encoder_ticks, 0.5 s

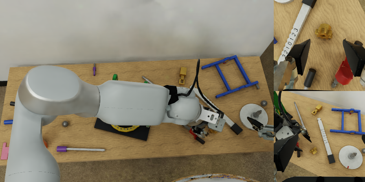R joints -116 38 86 136 60 -40 -14, 362 -326 506, 71 29 -65, 39 -92 1, 98. L joints 148 87 -93 -83 -46 25 20, 385 -232 292, 2 -49 -87, -88 41 -25, 54. Camera 129 45 1214, 41 -3 -91, -6 -100 0
726,2475,3031,3598,2734,1594,1887,98,3732,3041,994,1101,1523,2335,2276,54

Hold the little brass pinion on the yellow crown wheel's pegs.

726,2475,3031,3598,2734,1594,1887,98,3770,3078,1005,1165,1536,2318,2275,54
